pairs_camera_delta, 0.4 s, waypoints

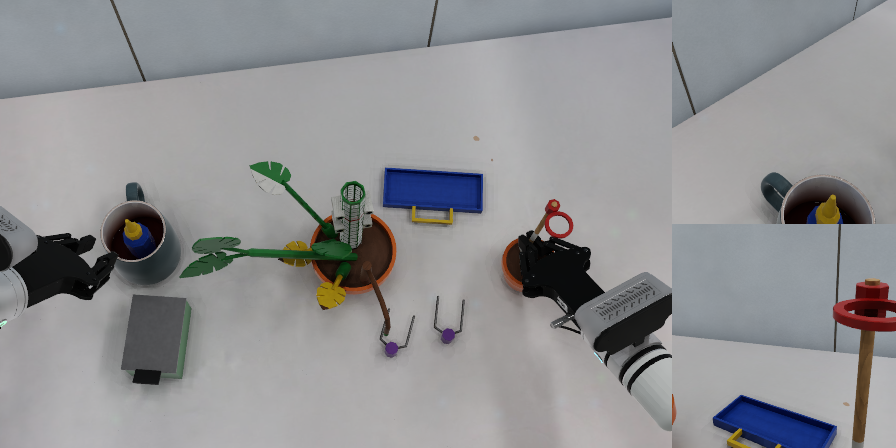R 231 21 1024, -42 -61 67, 89 -43 17, 5. L -267 32 953, 39 -24 89, 81 54 -21, 27. Camera 1030, 0 -35 -94

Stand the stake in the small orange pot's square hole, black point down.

R: rotation rx=-0.8 ry=+0.1 rz=-0.1 grip=+17 | L: position x=+4 y=-2 z=+7 rotation rx=+2.0 ry=+1.6 rz=-0.7 grip=+1
